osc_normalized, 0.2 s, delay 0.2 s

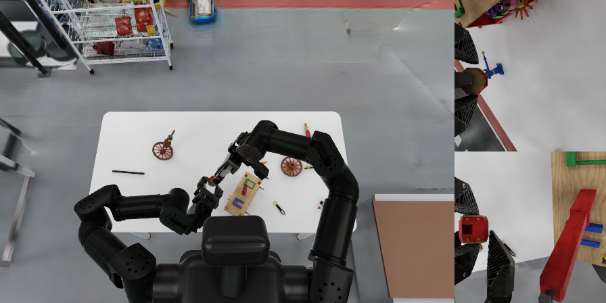R 376 74 167, -31 56 -77, -80 28 52, 35. L 367 77 169, 69 -12 -71, 50 79 35, 41. Camera 29 1 1346, 37 1 -93, 1 -100 -1

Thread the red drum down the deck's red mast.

[0.000, 0.000, 0.000, 0.000, 0.000, 0.000, 1.00, -0.056, 0.008, 0.059, 0.000, 0.000, 0.000, 0.12]
